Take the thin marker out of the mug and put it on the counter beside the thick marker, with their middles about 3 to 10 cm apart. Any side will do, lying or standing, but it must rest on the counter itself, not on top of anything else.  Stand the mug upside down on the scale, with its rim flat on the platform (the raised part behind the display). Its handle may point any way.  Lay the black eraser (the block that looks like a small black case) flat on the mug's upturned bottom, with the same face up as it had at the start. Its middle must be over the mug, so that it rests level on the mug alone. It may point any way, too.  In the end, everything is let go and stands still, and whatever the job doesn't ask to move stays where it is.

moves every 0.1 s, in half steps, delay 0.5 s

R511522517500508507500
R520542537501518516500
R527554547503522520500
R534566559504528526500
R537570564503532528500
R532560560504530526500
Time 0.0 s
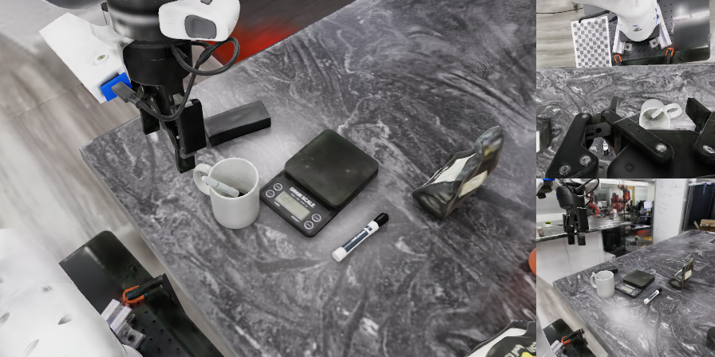C555 R464637350496597476440517578087e393586276

R528566556504532526500
R522564550506532525500
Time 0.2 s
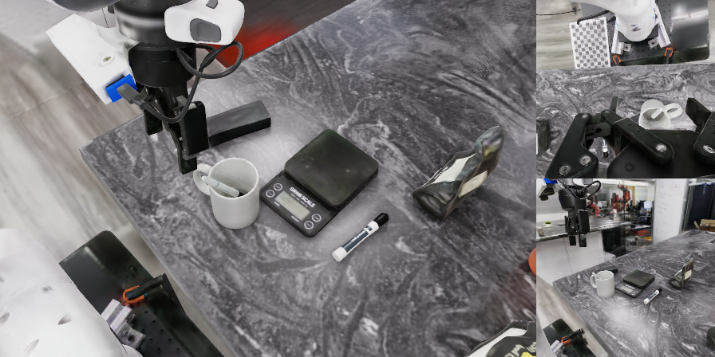C555 R465639352494597476442516580087e395585278

R516560544506530522500
R511542533506524517500
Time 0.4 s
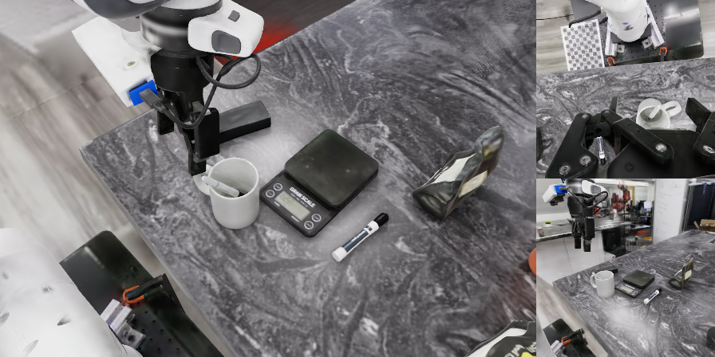C555 R468644355487597477446512583087e398582282

R504538521505516511500
R500534514504512507500
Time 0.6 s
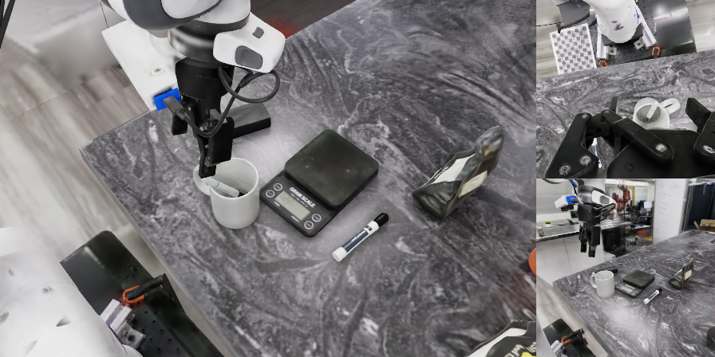C555 R470650359480596479451509587087e403579287

R496532509504510502500
R495530508504508502500
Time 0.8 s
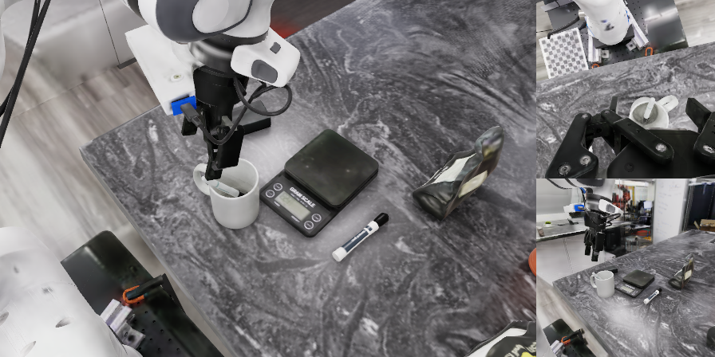C555 R471654362473594481456505590087e407577291

R495526508506508501500
R495524508506508501500
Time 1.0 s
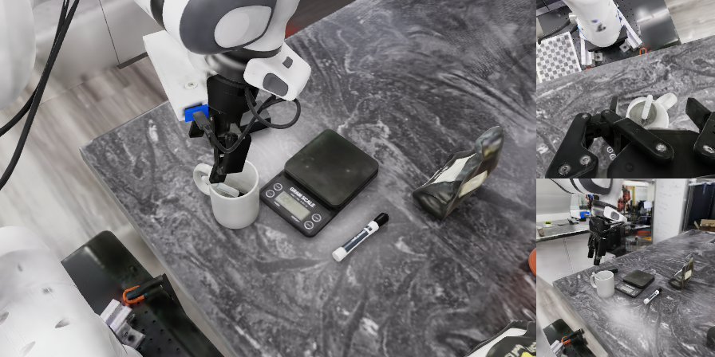C555 R472658364468593483460503592087e410576293

R495522508504508502500
R495520508504508502500
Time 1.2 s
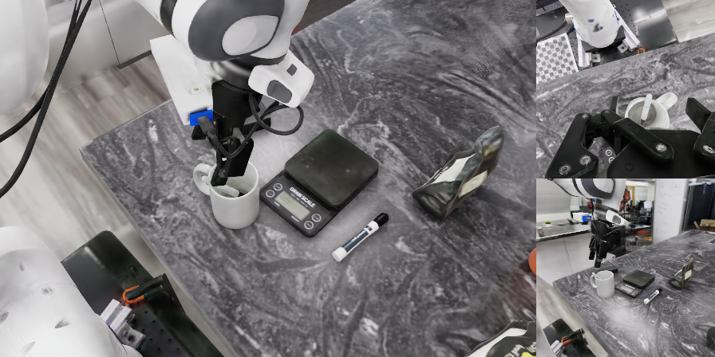C555 R472661364466593484461502592087e411575294

R495520508504508502500
R498514508503506501500
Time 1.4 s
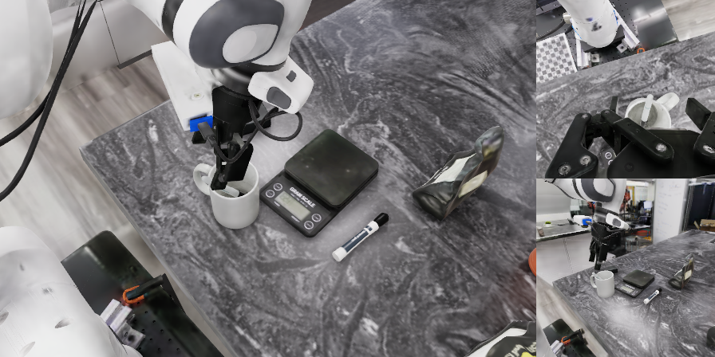C555 R472663364466593484462502593087e411575294

R498510508503506501500
R499504510503506501500
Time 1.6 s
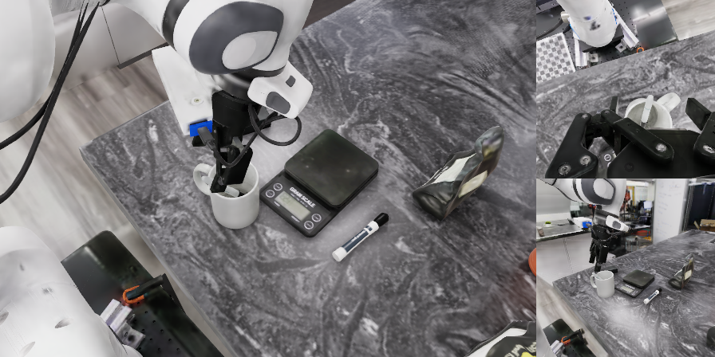C555 R472665364466593484463502593087e411575294

R499502510503506501500
R499502510503506501500
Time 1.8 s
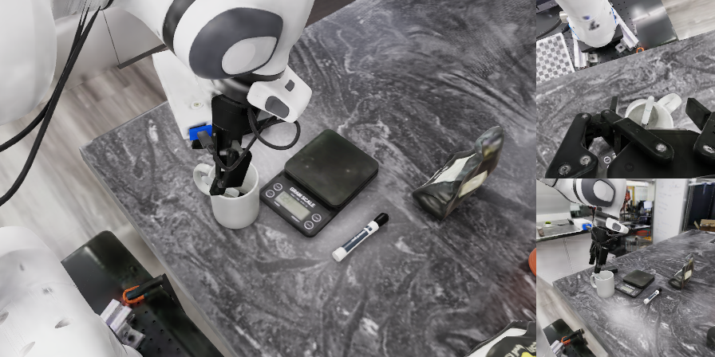C555 R472666364466593485463502593087e411575294

R499502510503506501500
R500502507
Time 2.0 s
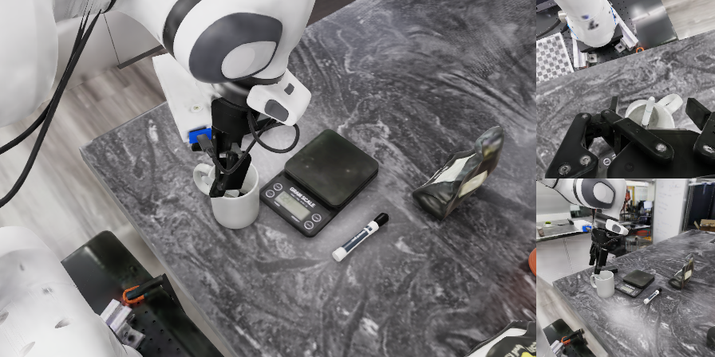C555 R471667364466593485463501593087e411575294

R500502504
hold
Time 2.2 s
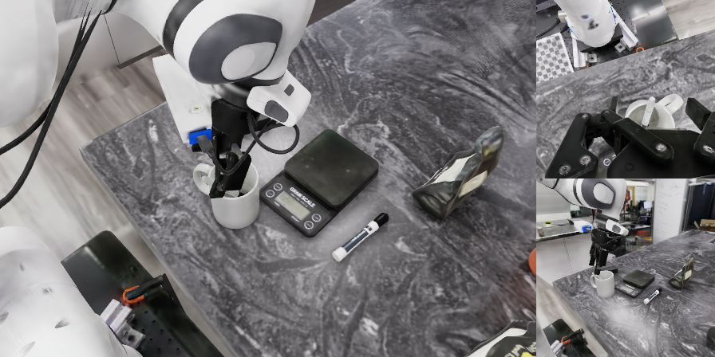C555 R471667364466593485463502593087e411575294

hold
hold
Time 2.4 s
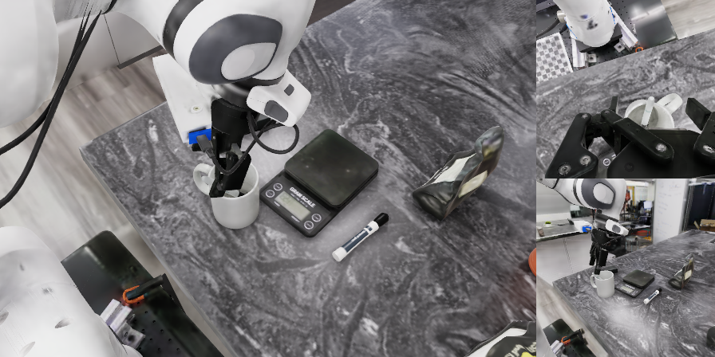C555 R471667365465593486464501593087e411575294

hold
hold
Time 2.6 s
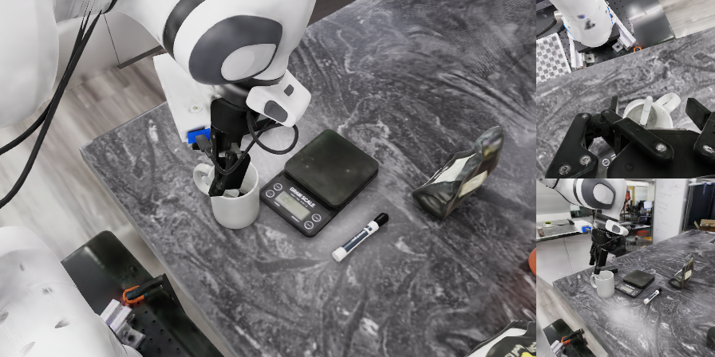C555 R471667365465593487465500594087e411575294

R500518500500498500460
R502538499500496500460
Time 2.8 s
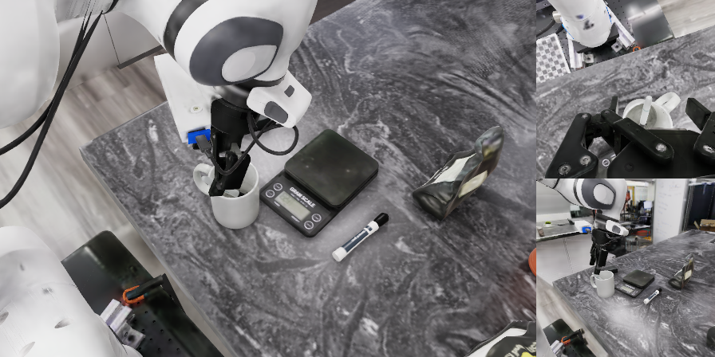C555 R471668365465593487466500594087e411575294

R502536499500496500460
R501526497501496502460
R501512497501496502460
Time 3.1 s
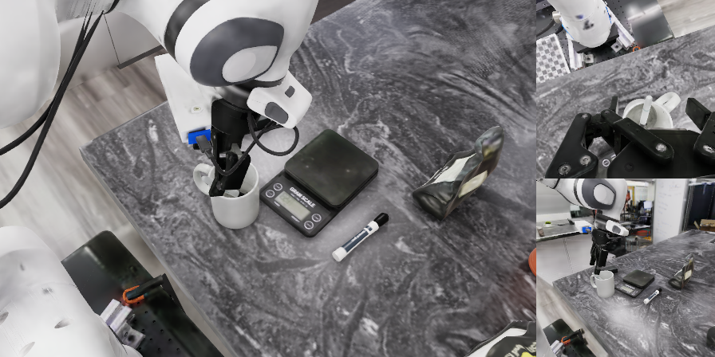C555 R471668365465593487466500594087e411575294

R502502499501496502460
R502498499503494501460
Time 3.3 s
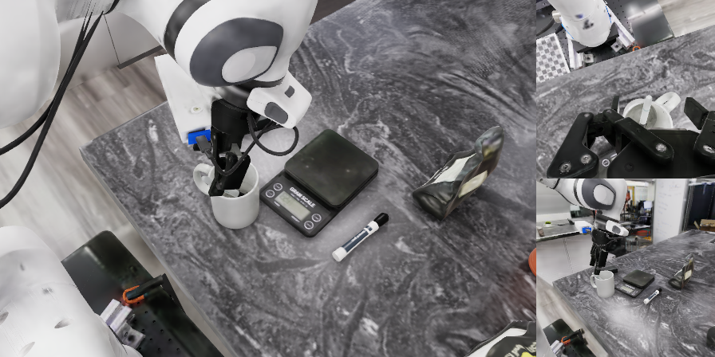C555 R472668366465593487466500594079e411575295

R502498499503494501467
R502498499503496501477
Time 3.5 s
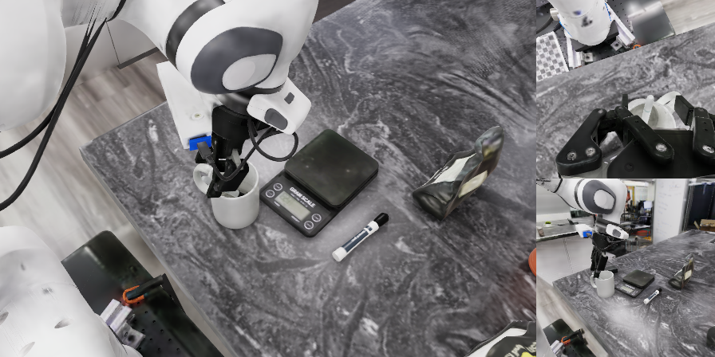C555 R472672366465593487466501594058e412575295

R502498499500498500487
R495478496500498500490
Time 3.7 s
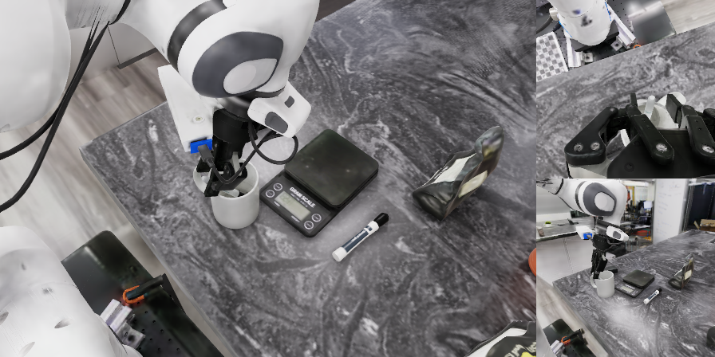C555 R472673365465593486466501594038e412575296

R490458495500500500490
R478416490500500500490
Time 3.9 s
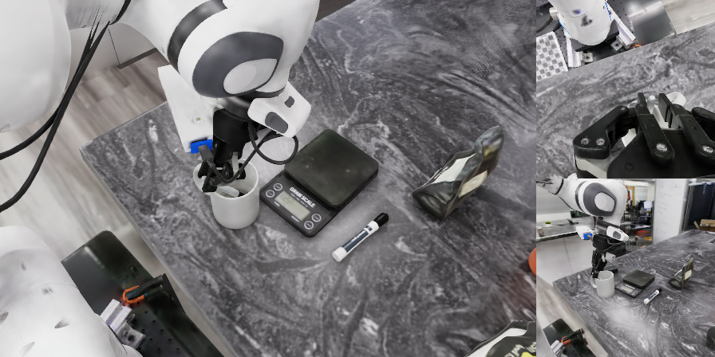C555 R472673365465593486465501594018e412575296

R467378485
R469352477502494492490
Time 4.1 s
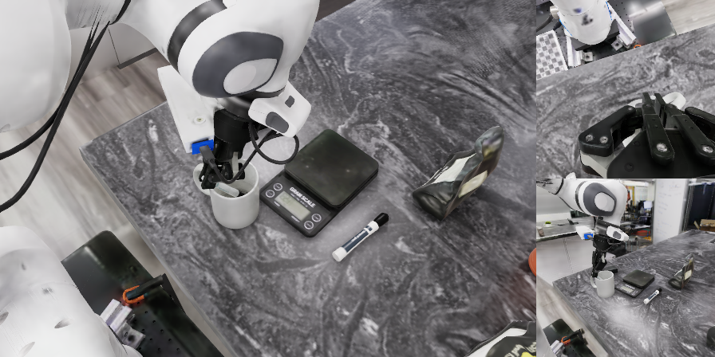C555 R472673365465593486464500593010e412575296

R476342473507490484490
R509396466508486479490
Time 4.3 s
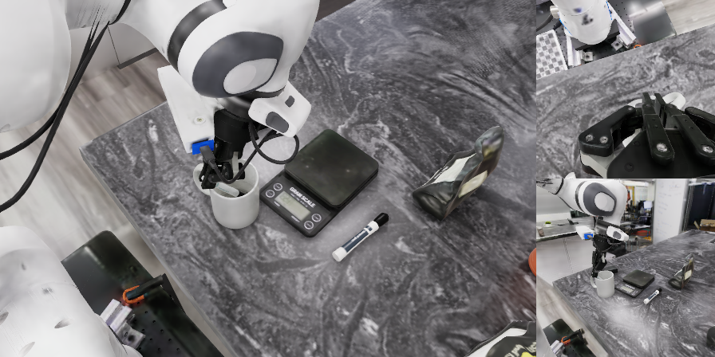C555 R472672366465593487464500593010e412575295

R543452459508482474490
R571502451506480475490
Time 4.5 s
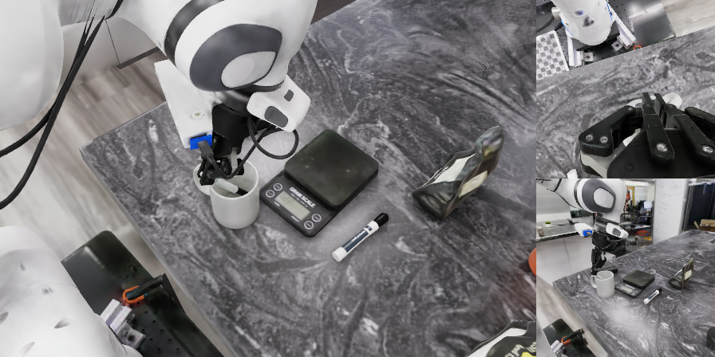C555 R471668365465593487463500593010e410575294

R563520461501486483490
R568534462503486482490
